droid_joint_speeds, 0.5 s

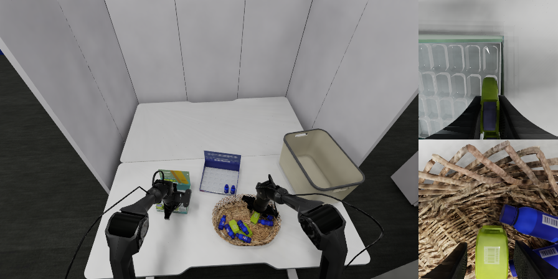R joints 21 113 -67 -1 48 58, 331 -173 51, 3 3 -100, -56 -83 -4, 43. L joints -13 114 -71 0 44 84, 385 213 60, 14 -3 -99, -97 17 -14, 14. Camera -90 43 994, 70 -1 -72, -5 -100 -3

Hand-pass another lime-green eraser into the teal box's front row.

[0.00, 0.04, 0.02, 0.00, -0.07, 0.00, 0.56, 0.00, 0.00, 0.01, 0.00, -0.02, 0.00, 1.00]
